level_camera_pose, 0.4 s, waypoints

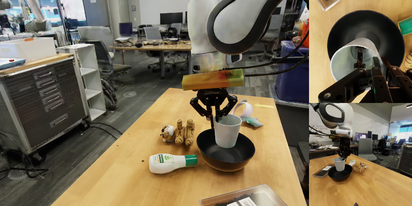R 166 300 476, 15 99 -7, -93 16 32, 5. Camera 433, -2 42 91, 100 5 0
R542575369515599493407516532005

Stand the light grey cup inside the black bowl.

R541577369513599495407514533000
